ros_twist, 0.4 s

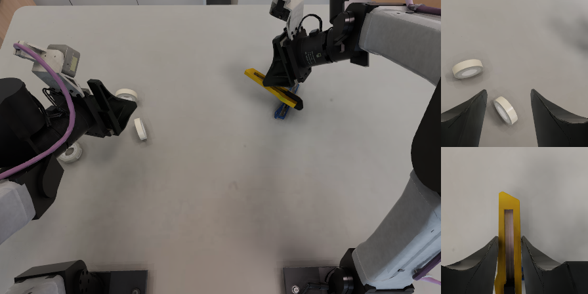R 421 -123 81, 28 72 -63, 79 -55 -27, 25. L 336 182 116, 85 -41 -33, -31 -90 30, 49. Camera 44 -1 580, 39 -2 -92, -2 -100 1

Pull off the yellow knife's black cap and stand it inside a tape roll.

right_twist: {linear: {x: 0.039, y: 0.139, z: 0.021}, angular: {x: 0.28, y: 0.28, z: -0.25}}
right_gripper: {position: 0.000}
left_twist: {linear: {x: 0.028, y: -0.096, z: 0.027}, angular: {x: -0.27, y: 0.18, z: 0.34}}
left_gripper: {position: 0.048}
